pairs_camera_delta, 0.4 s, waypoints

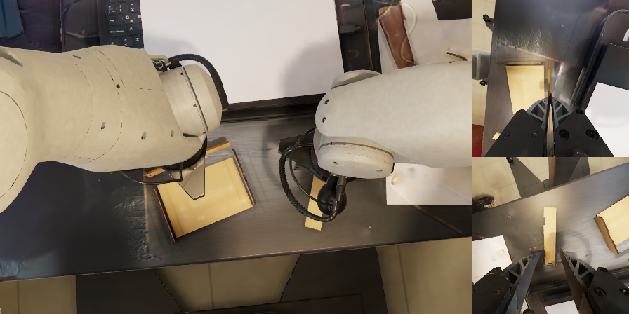R 130 21 920, 0 20 98, -98 -19 4, 41. L -76 3 911, 0 20 98, -37 -91 18, 2. Camera 951, 0 -20 -98

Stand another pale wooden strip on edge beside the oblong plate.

R: position x=+1 y=+4 z=+28 rotation rx=+0.2 ry=+0.1 rz=-0.1 grip=+1 | L: position x=+1 y=+9 z=+26 rotation rx=+0.0 ry=+0.4 rz=-0.5 grip=-2
